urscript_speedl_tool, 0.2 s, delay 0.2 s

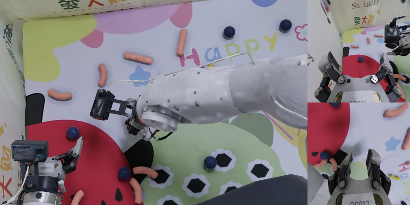R -62 970 280, -36 92 15, 26 -5 96, 41. L -232 860 207, -1 26 96, 100 2 0, 126. Camera 1042, 0 95 32, 100 0 0

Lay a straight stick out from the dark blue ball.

speedl(in_tool([0.002, 0.257, 0.038, -0.16, 0.04, -0.09]), a=5) # right
rq_move(170) # right
speedl(in_tool([0.000, 0.000, 0.000, 0.00, 0.00, 0.00]), a=5) # left
rq_move(0) # left
